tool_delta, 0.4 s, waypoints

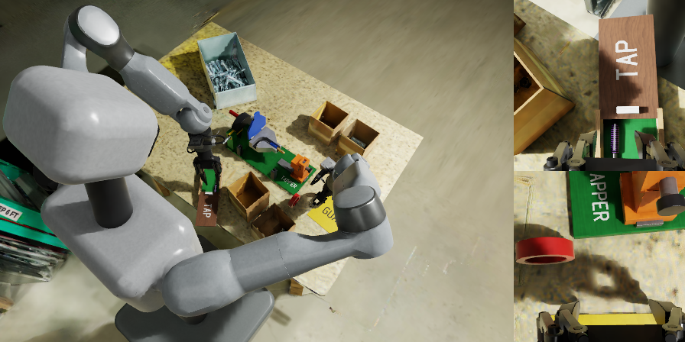R 225 1132 567, -18 97 17, 69 0 73, 74. L -157 1083 610, 11 95 -29, -99 12 4, 43. Camera 1143, 0 85 52, 100 0 0

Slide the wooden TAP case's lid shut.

R477499495500500500501 L524513520486497494502
